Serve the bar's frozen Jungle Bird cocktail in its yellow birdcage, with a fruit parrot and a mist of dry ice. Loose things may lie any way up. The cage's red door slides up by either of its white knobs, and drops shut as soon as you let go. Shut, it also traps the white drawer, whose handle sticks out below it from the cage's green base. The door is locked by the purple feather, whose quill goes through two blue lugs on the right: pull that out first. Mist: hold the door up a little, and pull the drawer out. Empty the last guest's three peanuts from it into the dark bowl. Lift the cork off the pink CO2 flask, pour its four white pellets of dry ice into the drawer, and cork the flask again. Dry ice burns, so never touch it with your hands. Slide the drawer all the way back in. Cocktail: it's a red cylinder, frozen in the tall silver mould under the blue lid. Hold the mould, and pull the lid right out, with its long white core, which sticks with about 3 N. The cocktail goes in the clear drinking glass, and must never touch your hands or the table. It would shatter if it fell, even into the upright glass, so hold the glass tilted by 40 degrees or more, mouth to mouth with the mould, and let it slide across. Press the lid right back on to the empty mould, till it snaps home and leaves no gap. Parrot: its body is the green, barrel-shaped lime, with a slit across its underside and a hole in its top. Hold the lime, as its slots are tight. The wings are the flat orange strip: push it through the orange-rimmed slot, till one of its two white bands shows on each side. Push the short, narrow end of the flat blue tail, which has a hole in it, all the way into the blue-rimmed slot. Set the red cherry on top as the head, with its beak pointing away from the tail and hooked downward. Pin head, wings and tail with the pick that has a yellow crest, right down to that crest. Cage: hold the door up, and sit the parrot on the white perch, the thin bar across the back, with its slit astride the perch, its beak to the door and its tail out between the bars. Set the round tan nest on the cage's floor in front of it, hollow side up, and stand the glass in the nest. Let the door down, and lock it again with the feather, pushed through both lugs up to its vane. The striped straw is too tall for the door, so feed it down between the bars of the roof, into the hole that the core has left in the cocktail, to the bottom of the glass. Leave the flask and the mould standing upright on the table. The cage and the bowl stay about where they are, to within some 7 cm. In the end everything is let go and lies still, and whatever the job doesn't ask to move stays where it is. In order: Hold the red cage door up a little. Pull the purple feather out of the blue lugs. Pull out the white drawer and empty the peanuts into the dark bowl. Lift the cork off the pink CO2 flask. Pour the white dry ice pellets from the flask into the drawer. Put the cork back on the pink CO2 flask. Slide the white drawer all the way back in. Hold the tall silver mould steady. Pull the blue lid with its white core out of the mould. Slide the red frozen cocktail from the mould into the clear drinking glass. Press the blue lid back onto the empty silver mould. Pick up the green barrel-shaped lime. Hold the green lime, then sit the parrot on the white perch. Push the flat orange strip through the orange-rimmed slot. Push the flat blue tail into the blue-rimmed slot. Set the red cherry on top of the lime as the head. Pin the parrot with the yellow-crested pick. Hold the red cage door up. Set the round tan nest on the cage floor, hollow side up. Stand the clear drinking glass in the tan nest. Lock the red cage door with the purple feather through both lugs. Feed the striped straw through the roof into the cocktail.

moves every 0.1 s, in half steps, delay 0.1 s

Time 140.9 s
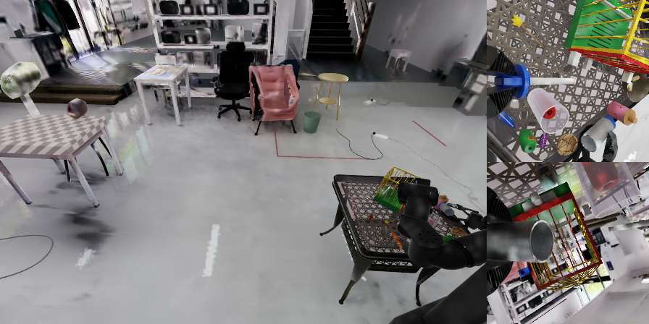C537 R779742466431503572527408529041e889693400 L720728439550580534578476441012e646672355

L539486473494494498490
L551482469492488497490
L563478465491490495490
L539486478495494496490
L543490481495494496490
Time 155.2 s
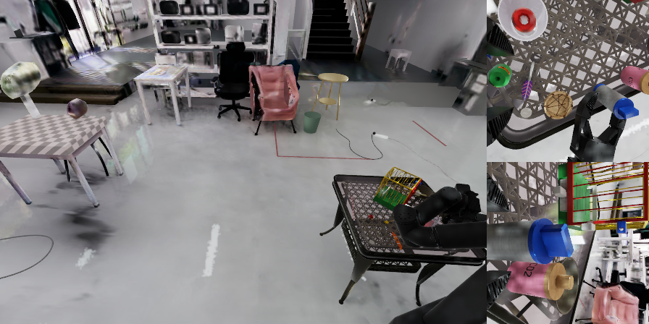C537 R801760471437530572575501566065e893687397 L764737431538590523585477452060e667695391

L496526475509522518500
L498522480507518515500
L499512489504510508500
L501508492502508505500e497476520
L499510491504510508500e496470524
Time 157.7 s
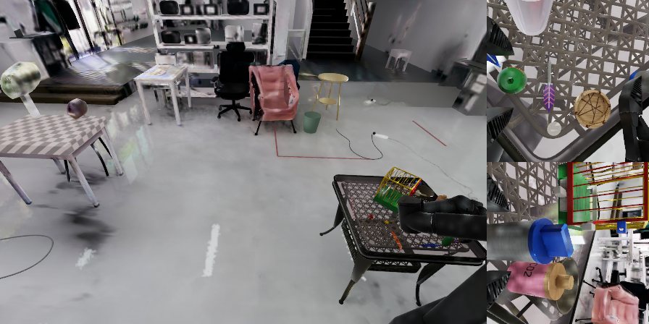C537 R801760471437530572575501566065e893687397 L765753425522594525577499436060e671689402

L503516503
L504516499
L505516498
L504516499e506496508
L504514499e505492510
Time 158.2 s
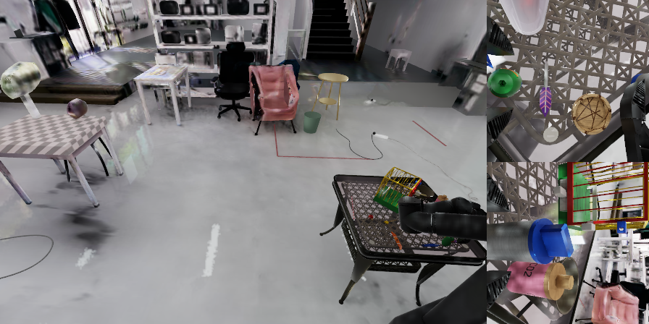C537 R801760471437530572575501566065e893687397 L765757426522594526577499437060e671689402

L501506503499498502460
L500502500500498500460
L501500498500500500460
L501500498500500500466
L501500498500500500466
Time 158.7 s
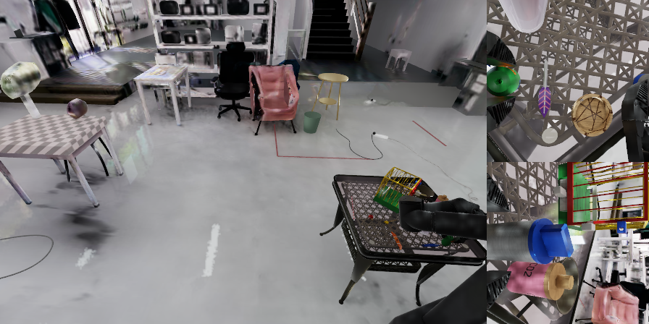C537 R801760471437530572575501566065e894687398 L765758426521594526578499437036e672688404

L501500498500502500466
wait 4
R518492479 L501476498
R534482457 L502454501499498497490
R531476447508502494500 L507442517501492490490
R521468452517504489500 L509442530501486484490
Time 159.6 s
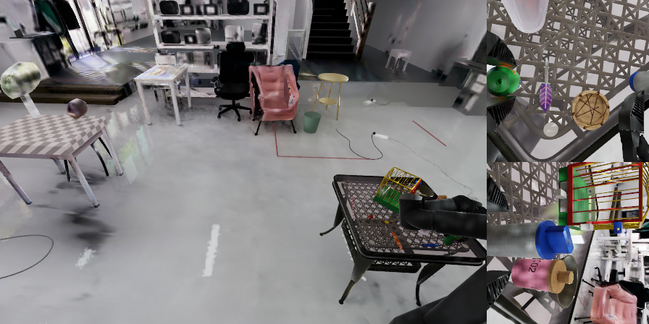C537 R805757466438529573576498565065e896682398 L766752426523594525578498438036e671686404

R511462457522506486500 L512442538502480477490
R502458463527508484500 L515442543501476473490
R499458466529508485500 L515444543500476470490
R498456470529506485500 L515446543500476470490
R497456478529508483500 L513448543500474470490
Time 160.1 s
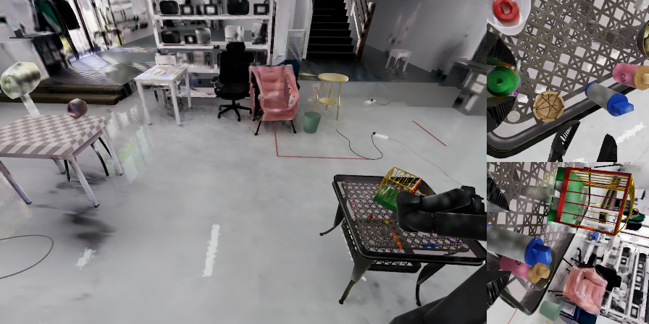C537 R807747457446518582578472557065e898678396 L770738436538587531586479453036e665684400

R495454484529508483500 L516450539500476470490
R493454489529508485493 L516454539499476472490
R491454495529508485493 L515454541499476472490
R489454501529508485494 L513456541500476470490
R488454504529508485500e495514473 L513458541500476470490
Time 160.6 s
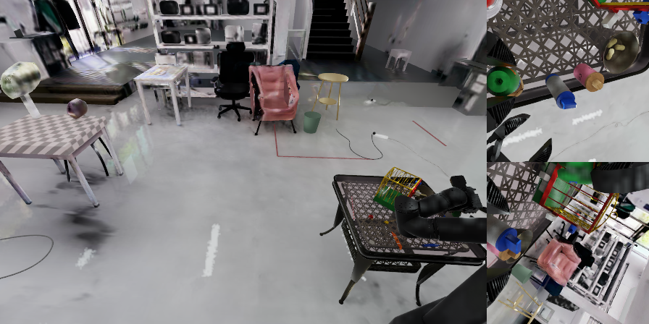C537 R806735454454502589574445540060e898678394 L774725447552575541585456472036e663686394

R487454513529508485500e493520472 L513462541498476470490
R488454517531510483500 L513462541500476470490
R485450525531510483500 L513466541499476472490
R483450530531508485500 L517466538497476472490
R481450536531508485500 L516466539498476470490
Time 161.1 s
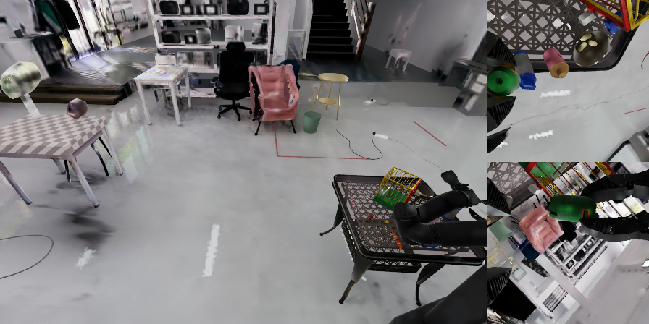C537 R803723458460484590565426516059e896683389 L777715459559560553575434491036e664692390

R480452540531510485500 L515470541500476470490
R476452545531508485500 L515474543499476472490
R477452549531508483500 L515476541498476470490
R487472531518506491500 L507486523498486482490
R488474530515506493500 L507492522497488484490
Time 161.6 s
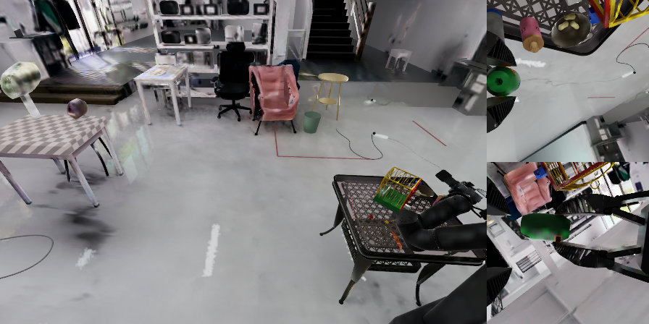C537 R797712468462466586553416490059e891692389 L782707469561545565556418504036e671701389

R483468536522506486500 L508484532499482478490e537538492
R486470533520504490500 L509490524498484482490e536536489
R495488515508502496500 L507492523498484482490
R499498504 L507488530498484480490
L508490526498486480490
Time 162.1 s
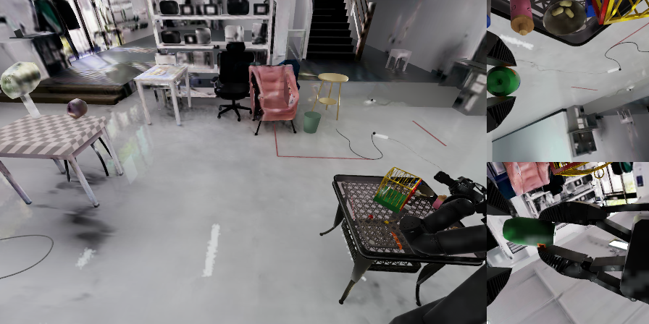C537 R795707475462459583547414479059e888696391 L784703476558536573541410511036e679708388

L503496516499490489490
L502498511498492493490
L502496513499492491490
L502498511499492491490
L502498511499494491490
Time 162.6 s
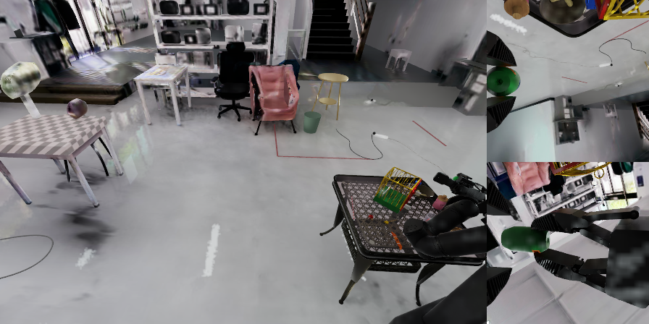C537 R795706475462459583547414479059e888697391 L785701480555530578530406515036e686712388

L502498511499494491490
L500498513498492493490
L502496511498494493490
L502500507499496496490
L496502505
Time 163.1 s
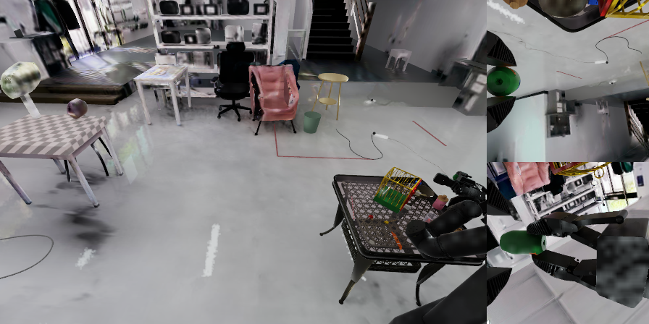C537 R795706475462459583547414479059e887697391 L786700483553527580524404516036e689714388

L497502501
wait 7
R491490520
R482484538501502498500
R482478538
R488482530
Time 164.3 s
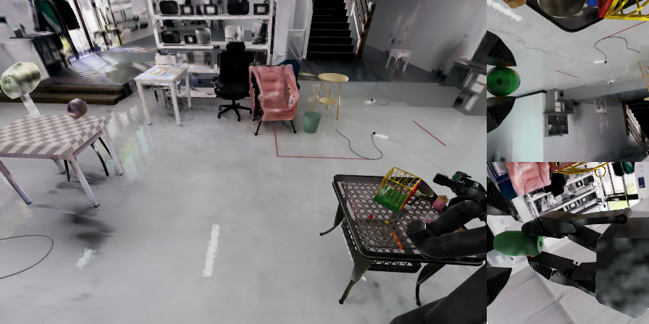C537 R792705479462459583546414479059e886699393 L786700483553527581524404516036e690714388

R490488524503500499500
R492490523
R493492519
R496496511
R499496510
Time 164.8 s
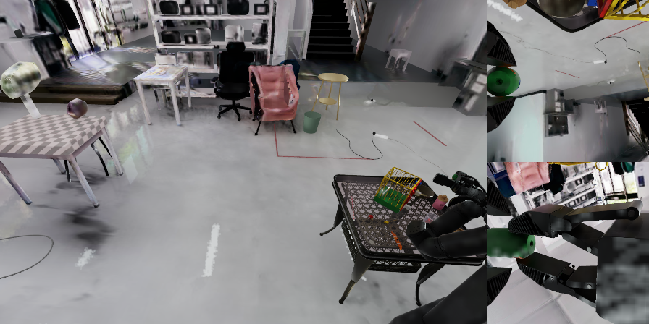C537 R790702485462458583545414478059e883701396 L786700483553527581524404516036e690714388

R499496510
R496494511
R496494511
R498494512
R499496510
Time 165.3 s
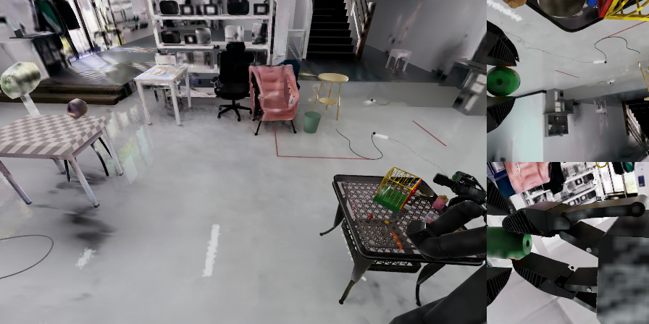C537 R789701487462459583545414478059e883702396 L786700483553527581524404516036e690714388

R500498506501502498460
R501500503501502498460
R500500500500500500460
R500500500500500500465
R500500500500500500465
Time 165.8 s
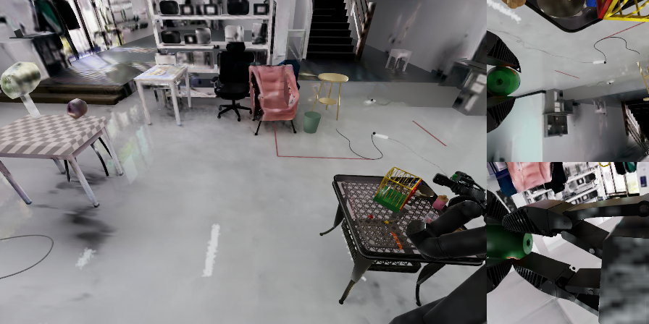C537 R789700488462459583544413477036e882702397 L786700483552527581524404517036e690714388

R500500500500498500465
L500500500500500500520
L500500500500500500520
L500500500500500500517
L500500500500500500507
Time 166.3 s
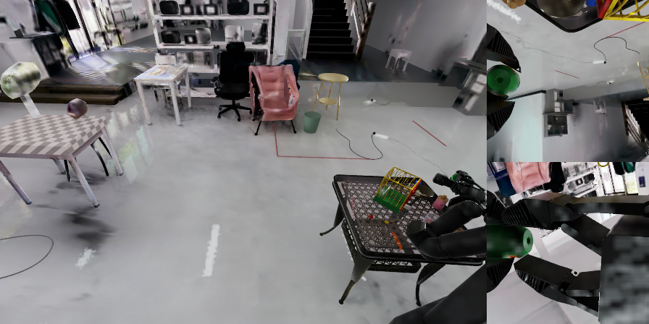C537 R789700487462459583545413477036e882702397 L786700483552527581524404517053e689714388

hold
hold
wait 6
L489494482
L477488462
L471488456
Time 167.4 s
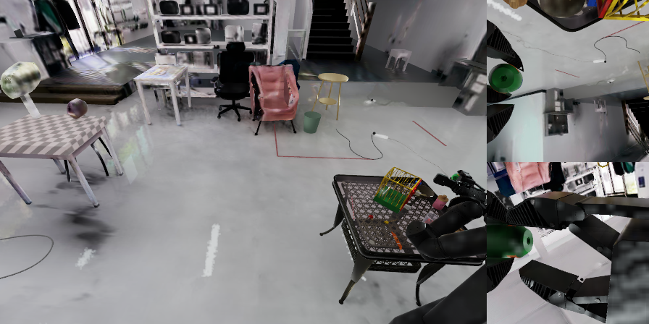C537 R789700488462459583545413477035e883702397 L785699481553526581524404516054e688714387

L471488456
L461510459495506509500
L452532462490514518500
L457528477492510516500
L458522479492510518500e452470479
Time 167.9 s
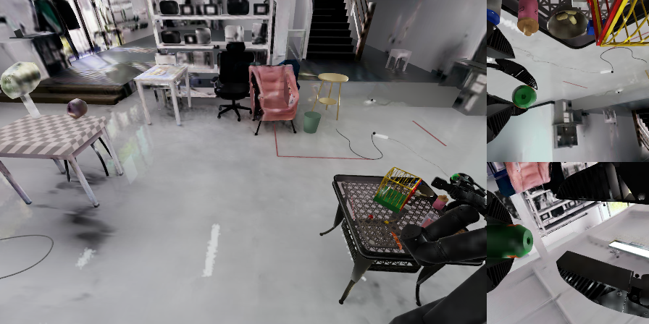C537 R789700488462459583545413477035e883702397 L775702470555534576531407519054e675709379

L456534468488516521500
L457524479494510517500
L457524479494510517500
L454532469489514519500
L458524479492510516500
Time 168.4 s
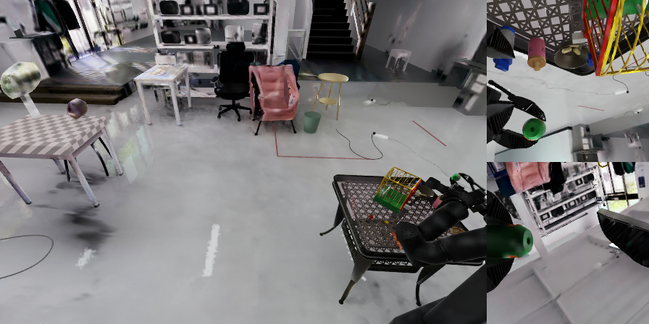C537 R789700488462459583545413477035e883702397 L765710463557550565548416523054e663700374

L461524478493510519492
L454534469490514522492
L457526479492510516494
L456526481492510518488
L450534472490514522490
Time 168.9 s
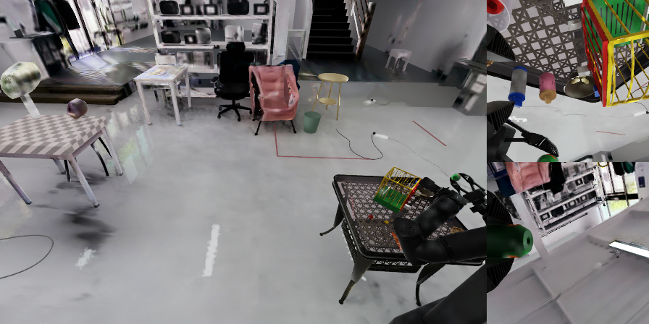C537 R789700488462459583545413477035e883702397 L756718455555564554564426523045e655690370

L455528482493510519493
L456530481492510518500
L450536472488514521500
L454530480492510518500
L457528479492510516500
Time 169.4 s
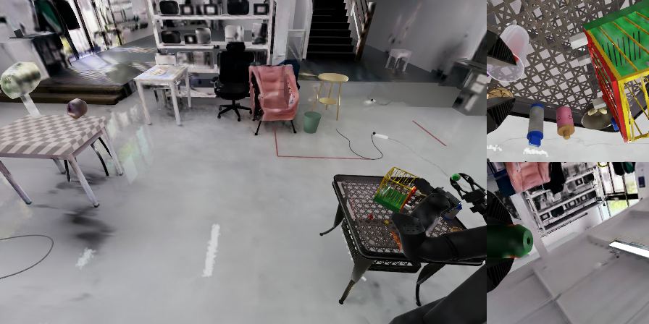C537 R789700488462459583545413477035e883702397 L745726448548577541578440520037e650682367

L451536470488512521500
L456530481490508518500
L458530479490510516500
L449538470488514521500
L455530476492510518500
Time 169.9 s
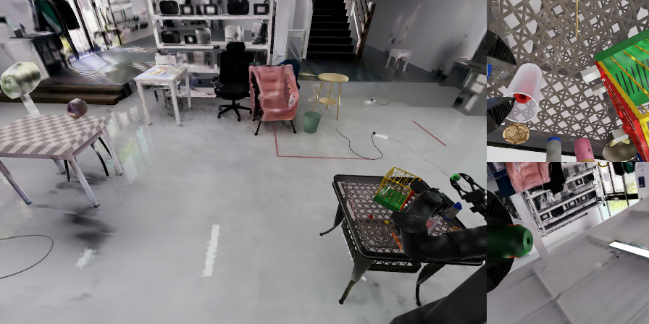C537 R789700488462459583545413477035e883702397 L734735441539587529588455515037e648678366

L457528479492510516500
L448536472488514521500e500502500
L457530477490510518500e502506501
L462528476490510516500
L452536468489514519500
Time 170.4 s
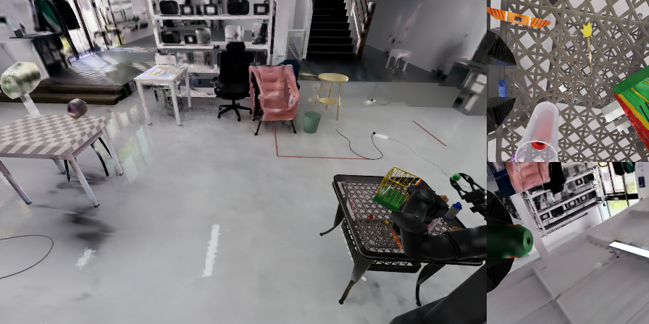C537 R789700488462459583545413477035e883702397 L723743434527595517596472508037e648677366

L461530478492510516500
L461528478492510516500
L459530473490512518500
L459528477490510518500
L479516488495506509500
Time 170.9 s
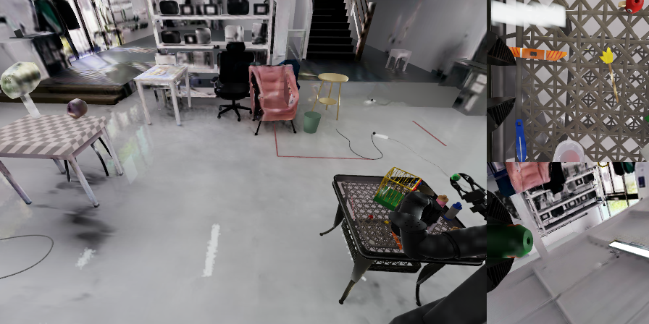C537 R789700488462459583545413477035e883702397 L713751426513599506599487499037e648678367

L482512492497506508500
L479514488497506509500
L479514488495504509500
L482512492495504507500e497486509
L485508495498504506500e497484509
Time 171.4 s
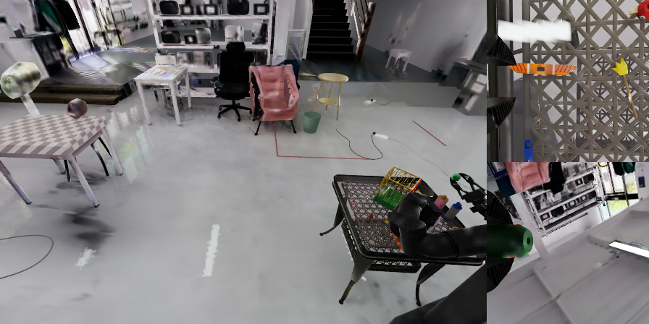C537 R789700488462459583545413477035e883702397 L708755423506600502600494494037e649678368

L484506497498502506500
L485508495498502506500
L486508493498502506500
L487506494498504506500
L491504497
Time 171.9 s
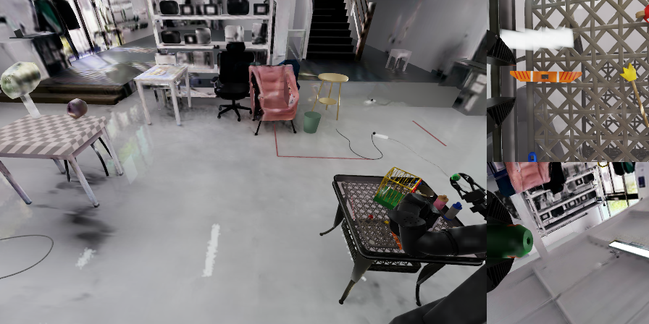C537 R789700488462459583545413477035e883702397 L705757421501600500600499491037e648676369

L496502501e497490508
Le498490506
L497498503
hold
hold
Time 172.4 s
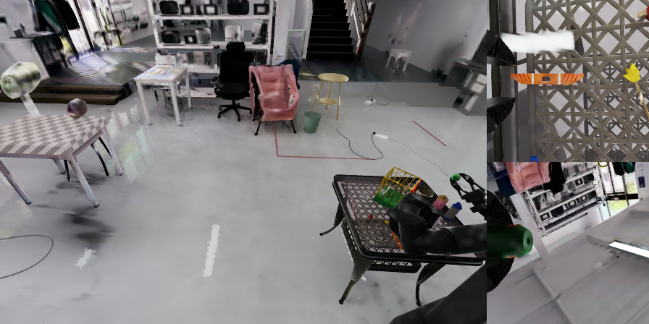C537 R789700488462459583545413477035e883702397 L705757421501600499600499490037e648676370

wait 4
L497518501
L496532501
L499536496
L499530496
L501526496
L501522496
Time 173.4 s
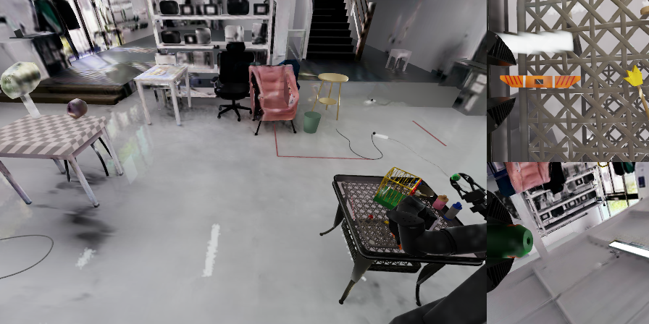C537 R789700488462459583545413477035e883702397 L704763422500600500600500490037e649678370

L501516496
L501514498
L501516498
L501518496
L501514496
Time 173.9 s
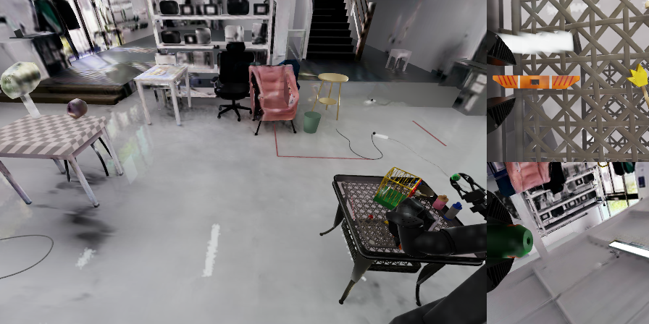C537 R789700488462459583545413477035e883702397 L704767422500600500600500490037e649679371

L501508496500498500463
L501504496500498500463
L501504496500500500474
L501504496500500500486
L501502496498500499486
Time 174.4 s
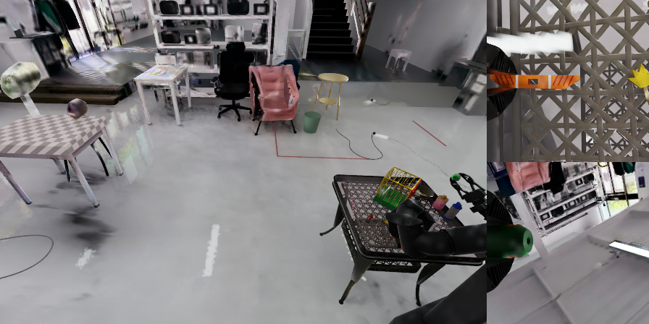C537 R789700488462459583545413477035e883702397 L704768422500600501600500491015e650680370

L499502496498500499486
L499504497
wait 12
R472508490487492500490 L499484497
R443516480475482498490 L499464497
R434514475475478498490 L510444508508504494490
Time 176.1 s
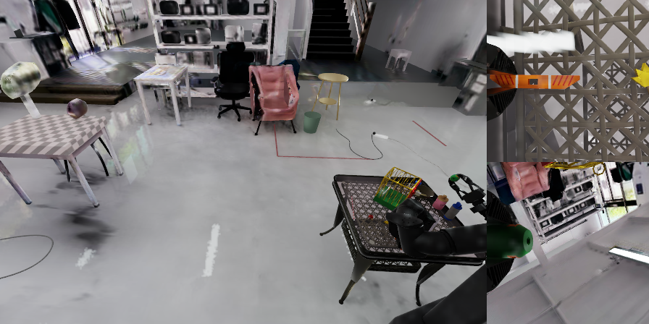C537 R783703486456467584545411489035e882702397 L704765420500600499600500491015e649678370

R438510477477480498490 L520432515515508488490
R459504484485488499490 L515450512510508491490
R465502486487488500490 L516452514512508489490
R455510484482484498490 L526440515516510484490
R457506485484486499490 L524438517515510486490
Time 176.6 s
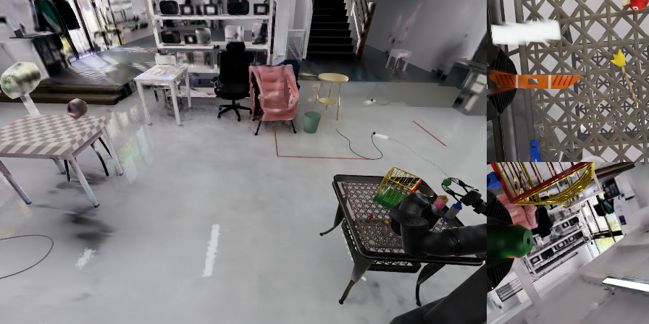C537 R772706482445481581543410509035e882702399 L709753423510599508598491484015e647673366

R457504483483486500490 L525438515516510484490
R452508481479484499490 L528434516519512483490
R455504484484486499490 L522438516517510487490
R455504484483486500490 L525438515515510486490
R450508480479484499490 L526436517518512485490
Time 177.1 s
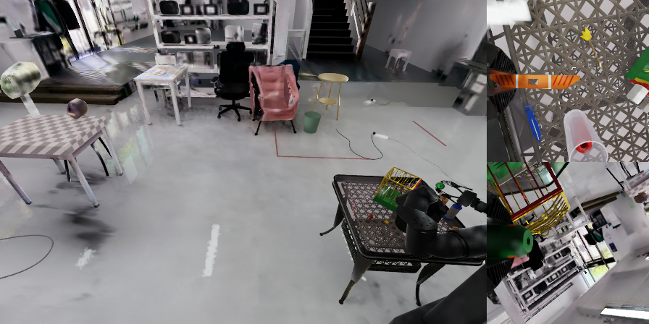C537 R759710477433498574538413532035e879704402 L717736427528594520594478472015e645666362

R457502485485486499490 L522444516515510488490
R451504483481484500490 L516458527508504494490
R438512477475480498490e467526510 L516464539506502496490
R433508475475478498490e459528513 L509478530
R434508477475480500490 L501492511
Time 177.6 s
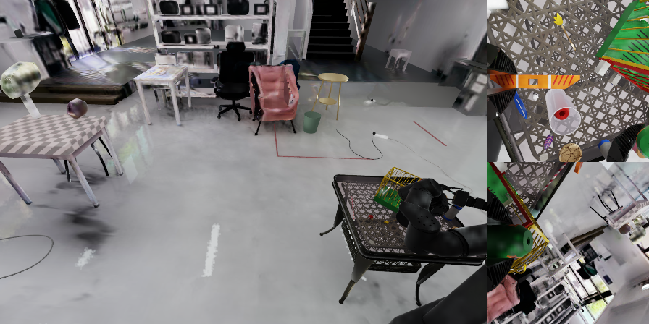C537 R747714471423513562529420553035e874708405 L721727433535590526591474466015e644664363

R440508484477482498490
R448508484480484497490
R460504488485486499490
R477500494491492501490
R480502495494494500490
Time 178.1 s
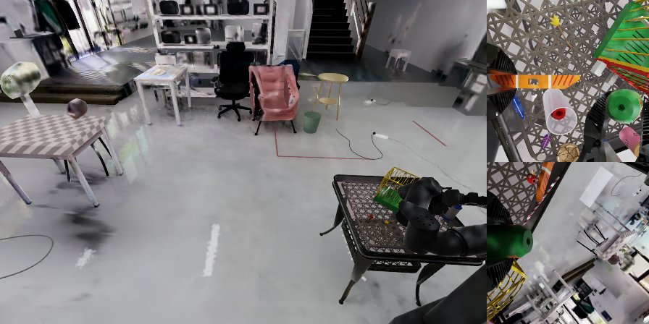C537 R734717467415525546518432571035e865713410 L721726433535590526591475466015e644664363

R477502494492494499490
R479502493492494499490
R481500493494494500490
R485502495496496501490
R487500495496496499490
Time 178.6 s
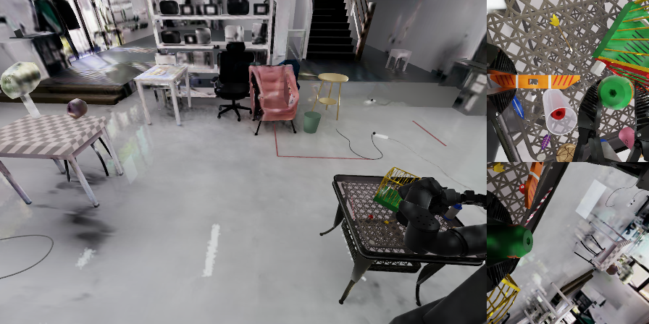C537 R730718465413528540514436576035e862714412 L721726433535590526591475466015e644664363

R485502495494496498490
R484498497496496501490
R487500495496496501490
R492500497
R496498499
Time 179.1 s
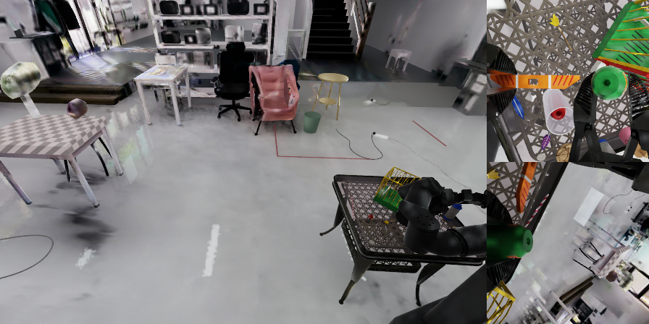C537 R727719464412531536511439579035e859715414 L721726433535590526591475466015e644664364

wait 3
L502496505
L503494510
L504494512
L504496512
L505494510
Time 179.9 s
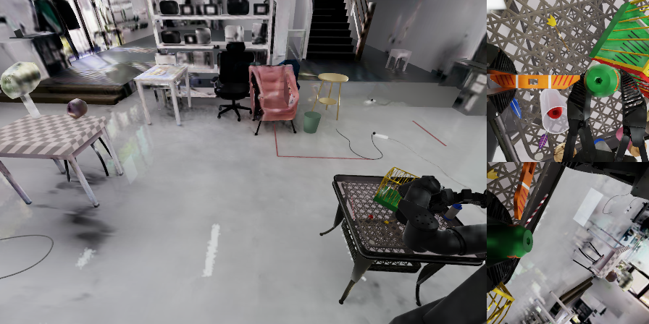C537 R727719464412531536511440579035e859715414 L722725435535590527591475466015e644665365

L503494510
L500496506
L499498502
L498498499
L498498499
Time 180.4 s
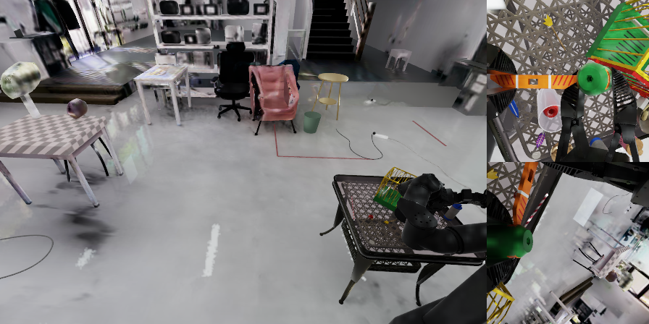C537 R726719464412531536511440579035e859715414 L722723436535590527591475466015e645665366

L501504504508498496490
L503510510515496493490
L506514508517494493490
L506514508517492493490
L506512506515494493490
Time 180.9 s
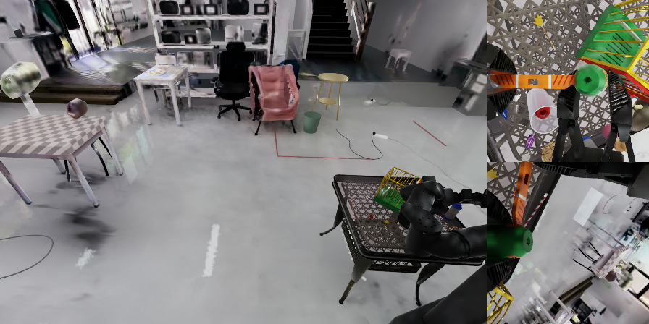C537 R726718464412530536512439579035e859715414 L723725438538585537591475466015e644664360

L506510506515496493490
L507508505510496495490
L508510503510496495490
L506512506513496494490
L506512500508498494490
